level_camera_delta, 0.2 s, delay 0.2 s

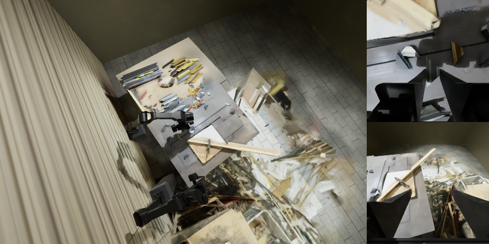R 142 1014 -163, 71 64 29, 39 -2 -92, 86. L 4 1244 249, 14 95 -27, -91 2 -41, 24. Camera 1340, 0 97 24, 100 0 0

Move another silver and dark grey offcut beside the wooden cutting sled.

R500500500500500500500 L486528480501510500496
